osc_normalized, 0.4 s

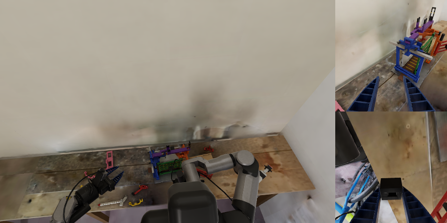R 238 -116 76, -2 -11 -99, 96 -28 1, 33. L 329 301 270, 67 -67 -32, -71 -71 0, 40. Camera -65 41 1203, 65 -4 -76, -9 -100 -3

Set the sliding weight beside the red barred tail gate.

[0.124, -0.003, -0.049, -0.048, -0.058, 0.789, 1.00, 0.000, 0.000, 0.000, 0.000, 0.000, 0.000, 0.23]
